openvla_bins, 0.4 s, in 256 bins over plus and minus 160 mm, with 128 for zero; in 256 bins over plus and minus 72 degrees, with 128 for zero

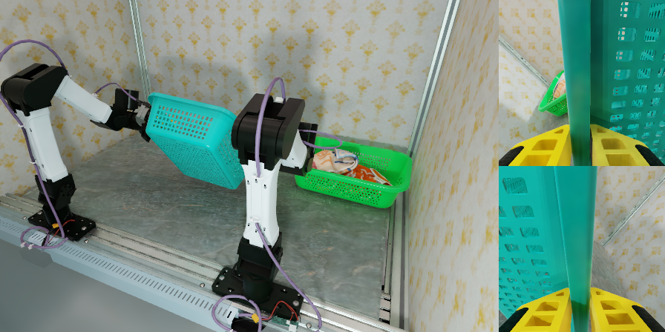R -3 -52 920, -84 -22 50, 41 -86 32, 13. L -245 -119 1004, 94 20 -28, -30 89 -36, 13. Camera 596, 0 -87 -49

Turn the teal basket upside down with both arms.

128 130 128 80 117 154 0 128 129 129 77 115 144 0
